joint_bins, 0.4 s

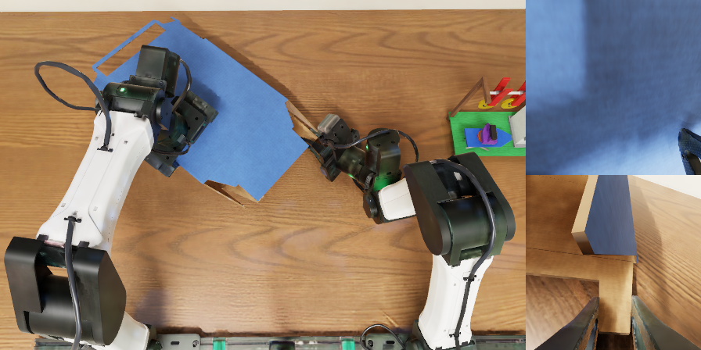R joints 12 125 42 58 -34 -19, 430 -68 19, 62 70 -36, 76 -65 6, 24. L joints -10 100 84 -58 9 -60, 374 166 136, 22 -19 -96, 74 -61 29, 93. Camera 53 36 883, 32 0 -95, 0 -100 0

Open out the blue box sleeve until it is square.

128 127 128 126 129 128 0 129 128 122 131 127 133 255
